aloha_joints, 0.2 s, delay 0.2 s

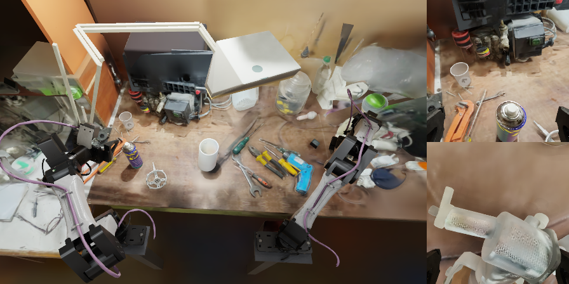R joints -37 138 119 -67 4 -13, 380 -613 60, 1 -11 -99, -41 -91 9, 89. L joints 37 50 45 -32 49 31, 273 357 276, 87 -29 -40, -32 -95 -2, 89. Camera -187 -48 986, 55 2 -84, 5 -100 1
[0.648, 0.872, 0.778, -0.558, 0.859, 0.542, 1.00, -0.646, 2.410, 2.081, -1.164, 0.078, -0.227, 0.99]

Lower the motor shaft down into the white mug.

[0.648, 0.872, 0.778, -0.558, 0.859, 0.542, 1.00, -0.649, 2.414, 2.090, -1.175, 0.080, -0.226, 0.45]
